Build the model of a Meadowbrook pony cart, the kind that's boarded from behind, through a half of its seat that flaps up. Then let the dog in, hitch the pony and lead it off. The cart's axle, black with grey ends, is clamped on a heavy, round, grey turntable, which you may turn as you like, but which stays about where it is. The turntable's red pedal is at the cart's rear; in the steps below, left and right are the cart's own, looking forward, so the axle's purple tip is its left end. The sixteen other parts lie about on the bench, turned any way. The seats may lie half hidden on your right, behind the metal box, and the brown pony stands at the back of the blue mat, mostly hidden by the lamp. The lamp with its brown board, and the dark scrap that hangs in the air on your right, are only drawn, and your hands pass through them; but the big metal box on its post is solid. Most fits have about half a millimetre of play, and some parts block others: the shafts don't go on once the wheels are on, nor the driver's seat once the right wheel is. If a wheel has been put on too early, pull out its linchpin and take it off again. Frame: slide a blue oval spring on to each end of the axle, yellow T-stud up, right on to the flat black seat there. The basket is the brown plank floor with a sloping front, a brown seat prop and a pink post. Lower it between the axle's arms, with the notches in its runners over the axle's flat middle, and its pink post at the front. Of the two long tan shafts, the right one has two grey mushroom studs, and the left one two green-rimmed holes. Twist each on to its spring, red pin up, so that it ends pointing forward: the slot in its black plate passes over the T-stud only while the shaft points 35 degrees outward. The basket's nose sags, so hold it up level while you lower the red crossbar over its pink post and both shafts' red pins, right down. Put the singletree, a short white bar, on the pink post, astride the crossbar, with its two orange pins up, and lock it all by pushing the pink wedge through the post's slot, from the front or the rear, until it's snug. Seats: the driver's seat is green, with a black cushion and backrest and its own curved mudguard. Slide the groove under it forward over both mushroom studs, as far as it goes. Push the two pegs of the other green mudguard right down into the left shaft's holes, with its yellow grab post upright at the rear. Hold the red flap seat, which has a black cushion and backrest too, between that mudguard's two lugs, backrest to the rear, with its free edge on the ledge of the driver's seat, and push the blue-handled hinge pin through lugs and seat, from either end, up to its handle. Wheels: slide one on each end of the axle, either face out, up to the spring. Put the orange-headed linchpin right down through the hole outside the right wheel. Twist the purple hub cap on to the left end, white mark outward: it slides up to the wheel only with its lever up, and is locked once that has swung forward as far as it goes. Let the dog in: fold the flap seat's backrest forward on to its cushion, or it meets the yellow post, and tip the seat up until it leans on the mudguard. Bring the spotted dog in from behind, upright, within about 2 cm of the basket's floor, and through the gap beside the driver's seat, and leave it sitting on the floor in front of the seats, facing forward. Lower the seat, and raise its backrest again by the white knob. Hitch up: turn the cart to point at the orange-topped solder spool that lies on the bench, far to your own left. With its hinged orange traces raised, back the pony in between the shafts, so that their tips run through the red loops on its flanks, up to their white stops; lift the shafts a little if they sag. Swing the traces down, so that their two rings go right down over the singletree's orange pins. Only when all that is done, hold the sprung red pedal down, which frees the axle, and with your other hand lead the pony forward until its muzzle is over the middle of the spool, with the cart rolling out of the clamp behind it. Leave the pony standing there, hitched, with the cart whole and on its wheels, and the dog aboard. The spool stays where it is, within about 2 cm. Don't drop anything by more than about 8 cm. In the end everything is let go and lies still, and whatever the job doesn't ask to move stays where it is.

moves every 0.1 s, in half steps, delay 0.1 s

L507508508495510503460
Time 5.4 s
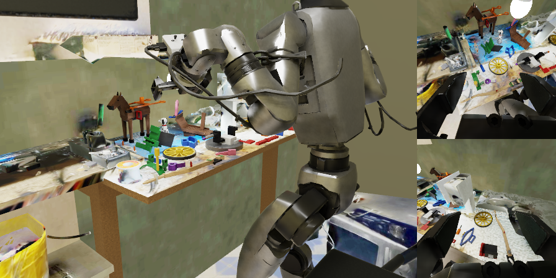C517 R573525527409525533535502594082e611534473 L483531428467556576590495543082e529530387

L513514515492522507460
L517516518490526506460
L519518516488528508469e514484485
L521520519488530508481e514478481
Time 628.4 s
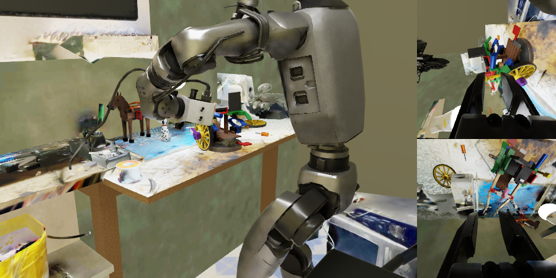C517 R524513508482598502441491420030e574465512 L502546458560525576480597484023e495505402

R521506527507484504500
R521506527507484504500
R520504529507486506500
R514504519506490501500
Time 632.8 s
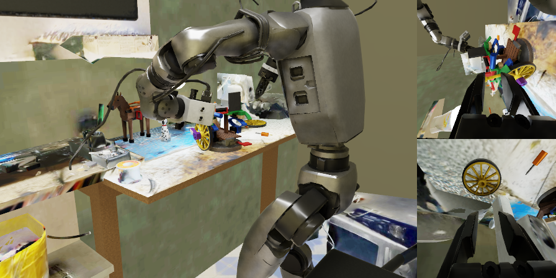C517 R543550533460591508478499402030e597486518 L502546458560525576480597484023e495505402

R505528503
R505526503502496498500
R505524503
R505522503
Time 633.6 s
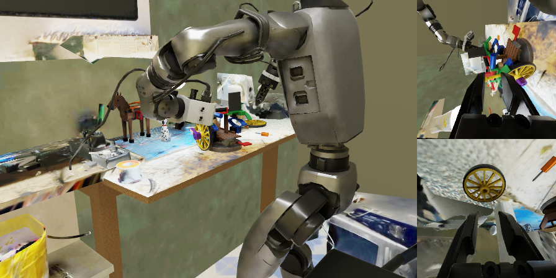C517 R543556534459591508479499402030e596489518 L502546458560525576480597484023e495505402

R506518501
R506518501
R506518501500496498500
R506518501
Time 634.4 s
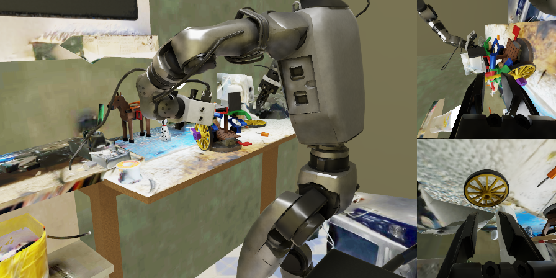C517 R544560535459591508480499402030e595491519 L502546458560525576480597484023e495505402

R504510499
R504508499
R506508499
R507508497
R507508497
R507508497
R507508497
R507508497
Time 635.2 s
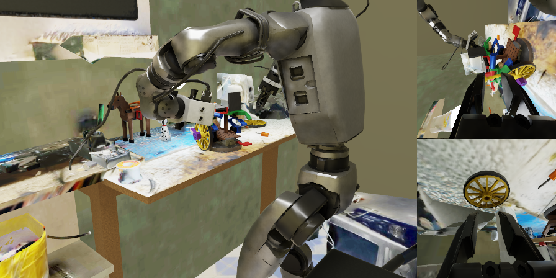C517 R544561535458591508480500402030e595491519 L502546458560525576480597484023e495505402

R504506499
hold
hold
hold
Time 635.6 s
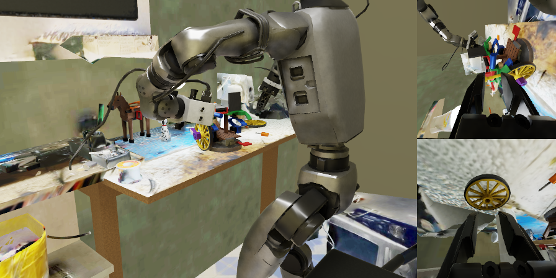C517 R545561535459591508481500402030e595492519 L502546458560525576480597484023e495505402

R498508500
R496514499
R494518501
R495516505
R495514505
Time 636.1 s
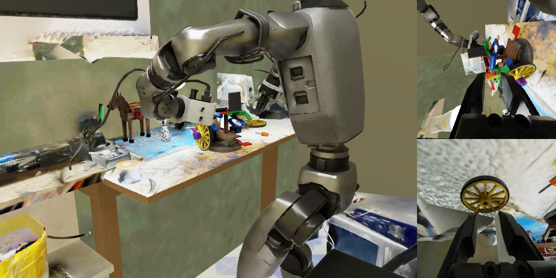C517 R544564534459591507482500402030e594493519 L502546458560525576480597484023e495505402

R497512505
R499510506
R499508506
R499508504
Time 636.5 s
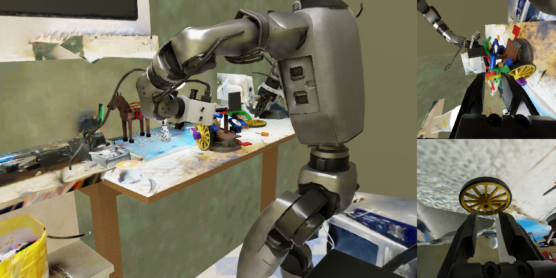C517 R543566534459591508481500402030e593495520 L502546458560525576480597484023e495505402

R498510502
R498510502
R497510503
R499510506
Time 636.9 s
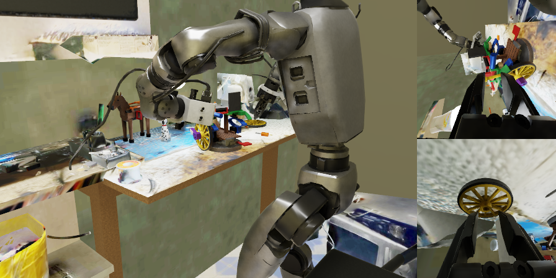C517 R542568534459591507481500402030e592496520 L502546458560525576480597484023e495505402

R499510506
R499510504
R498510502
R498510502e487496503
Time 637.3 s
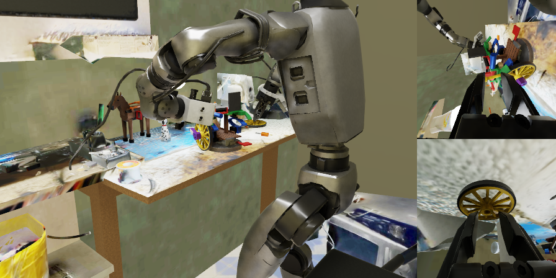C517 R542569535459591508481500402030e591497520 L502546458560525576480597484023e495505402

R497506503e489494502
R503504503
R504504499
hold
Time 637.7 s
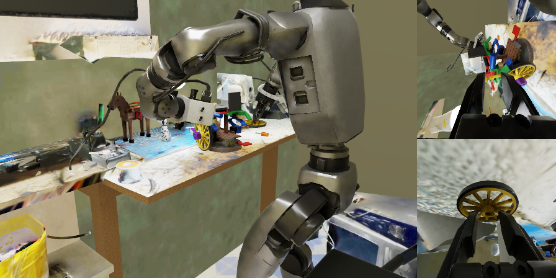C517 R542570535459591508482501402030e590497520 L502546458560525576480597484023e495505402

R502500500498500500470
R502500500498500502470
R502500500500500500482
R500500500500502500482
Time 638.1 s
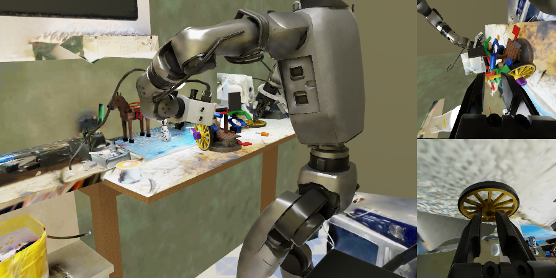C517 R542570535459591508482500402018e590497520 L502546458560525576480597484023e495505402

R502500500500502500482
hold
hold
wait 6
R503488497498502500490 L501492504492496498534
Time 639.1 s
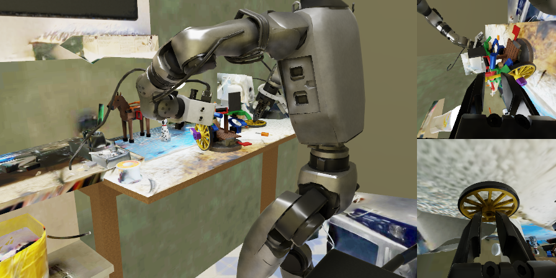C517 R542570536459591509481501402018e590496520 L502546458560525576480597484023e495504401

R503476495496502501490 L503484507486492497534
R504466493 L506474511485490495521
R498464491495502503490 L507470516485490495500
R496476491 L505478513491494496500
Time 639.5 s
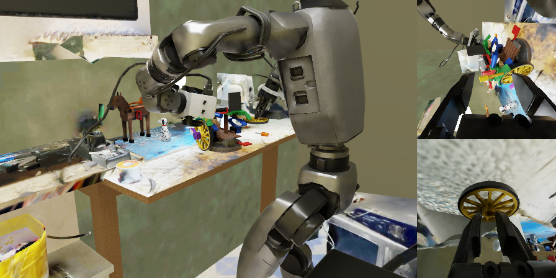C517 R543566535459591509479500402018e592494520 L501544459556533576482594472056e496501400

R503488484487506503490 L505478513489494496500
R511494480481512504490 L507480516483492494500
R518494475476516505490 L506474520479488493500
R509494479483512504490 L509480514485490493500
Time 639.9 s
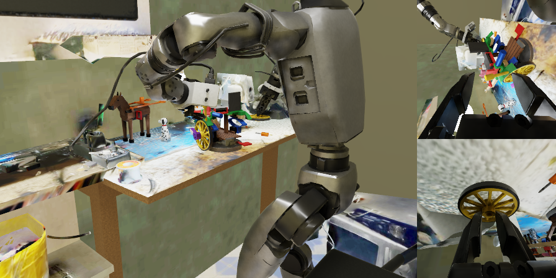C517 R545565533459591504474493404018e594492519 L501541461553539576484592464056e496499400

R507492479483512504490 L510486512485490493500
R507490475481514504490 L509492514483490492500
R516490473476518505490 L506490518479486491500
R509492477483512504490 L505492513487490493500
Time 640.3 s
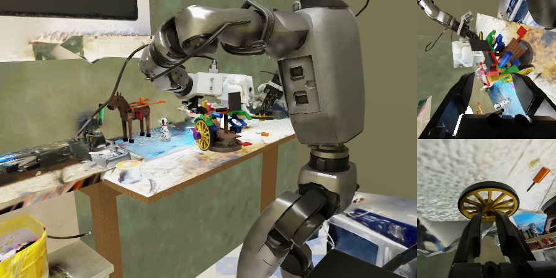C517 R548564530458591499465482408018e596491518 L502539463549546574490587452056e497496399

R505490477485512503490 L505494513485490495500
R502488472483514502490 L505498513483490494500
R509486469479518502490 L506496518481486494500
R505490475481514502490 L505496513485490495500
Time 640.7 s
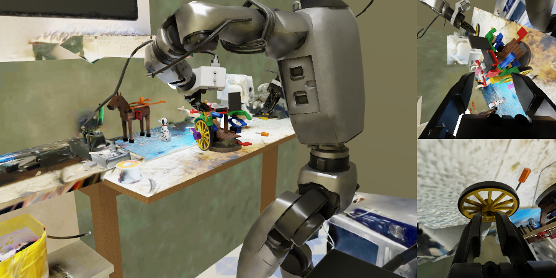C517 R551562525456590493456472415018e599489517 L503539465545554571497581441056e497495398

R504490474482514500490 L505496513485490495500
R501490467480514500490 L505498515481488494500
R504490462476518497490 L506498518479486493500
R502492472482512498490 L505498513485490495500
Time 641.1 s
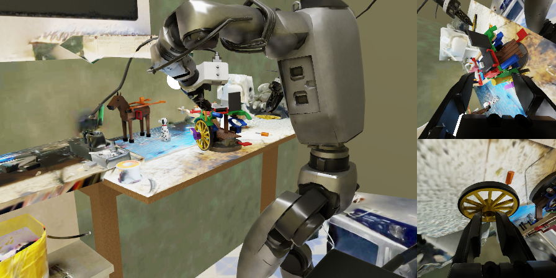C517 R551560521456589487449463422018e601488516 L503539467541561568503573432056e497494398

R500494471480514498490 L507498514483488494500
R501494467478518499490 L507498516477486493500
R499494465476518499490 L509496516477486493500
R499494465472522498490 L508498518473484492500
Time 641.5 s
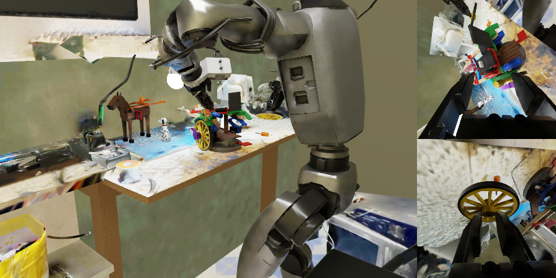C517 R552559516455587482441455433018e601487516 L504540469538568562511564424056e497494399

R500494463466526497490 L510498521469482491500
R500496469474520498490 L508496518479488493500
R502496472474520498490 L507498516475486493500
R502496472470524498490 L506498518471484494500
